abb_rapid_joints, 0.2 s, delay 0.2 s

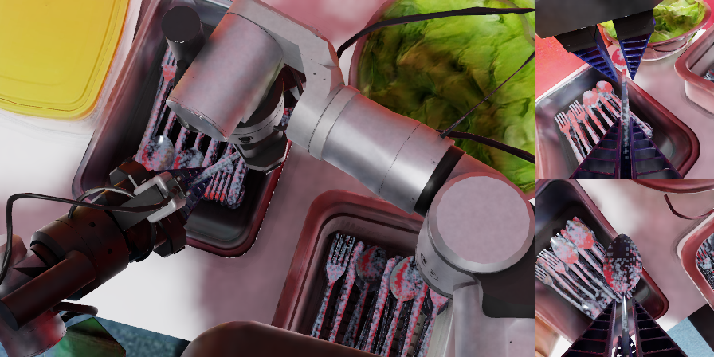R joints -98 -10 76 -60 -85 83 25, 376 84 166, 7 -7 -99, -68 -73 1, 23. L joints 14 57 -27 -136 4 24 72, 323 133 157, 71 -53 -46, -67 -72 -21, 12. Camera 139 2 1130, 20 5 -98, 25 -97 0
T_ROB_R: MoveAbsJ [-98.5,-9.9,76.3,-59.8,-85.2,83.4,24.9], vmax, fine, tool0;
T_ROB_R: g_MoveTo 22.8;
T_ROB_L: MoveAbsJ [14.1,57.4,-27.5,-136.0,4.0,23.8,72.3], vmax, fine, tool0;
T_ROB_L: g_MoveTo 11.8;

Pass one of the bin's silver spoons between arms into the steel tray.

T_ROB_R: MoveAbsJ [-99.3,-10.5,75.8,-60.8,-85.7,84.3,25.3], vmax, fine, tool0;
T_ROB_R: g_MoveTo 45.3;
T_ROB_L: g_MoveTo 0.0;
